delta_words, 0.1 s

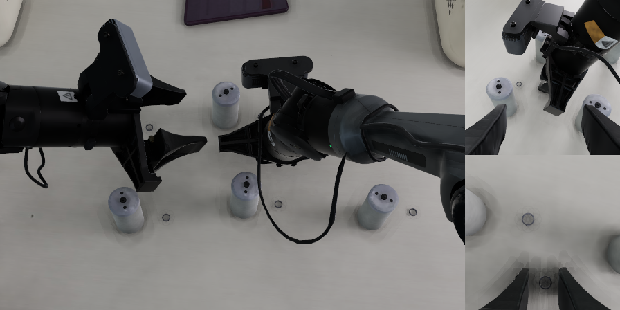R 82 686 376, -4 92 38, 99 -1 11, 24. L -38 559 334, 79 53 31, 36 0 -93, 61. Camera 701, 3 89 46, 100 -3 0

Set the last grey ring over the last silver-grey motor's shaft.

R right 2 down 4 near 3 tipnear 1 open 1 L right 0 tipaway 0 open 1
